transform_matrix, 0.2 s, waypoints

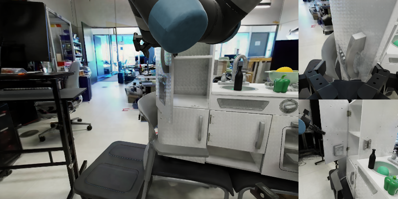R 681 205 158, 74 -46 -50, -53 -85 0, 85. Camera 204 405 133, 92 -30 -25, -31 -95 -2
matrix: 0.422 -0.530 0.735 0.681 -0.264 -0.848 -0.460 0.205 0.867 0.000 -0.498 0.158; gripper: 0.085

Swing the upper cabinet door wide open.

matrix: 0.420 -0.542 0.728 0.685 -0.269 -0.840 -0.471 0.231 0.867 0.002 -0.499 0.157
